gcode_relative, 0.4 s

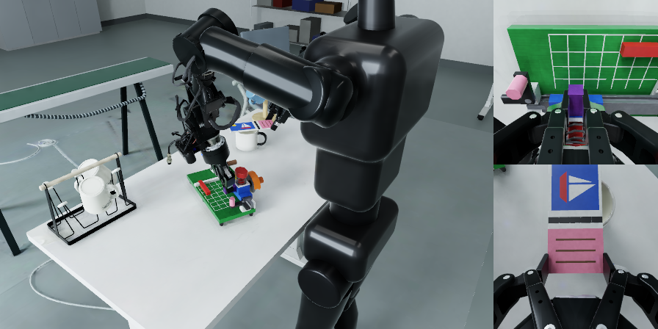R 438 -311 91, 32 38 -87, 75 -66 0, 70. L 321 97 78, -12 -23 -97, 90 -44 -1, 16. Camera -257 801 704, 50 -69 -52, -81 -59 0

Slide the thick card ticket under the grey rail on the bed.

T1 G91 G1 X-32.5 Y31.7 Z-1.3 A0.0 B0.2 C2.5 S28.9
T2 G91 G1 X0.9 Y-0.1 Z5.3 A0.7 B1.5 C0.1 S0.0
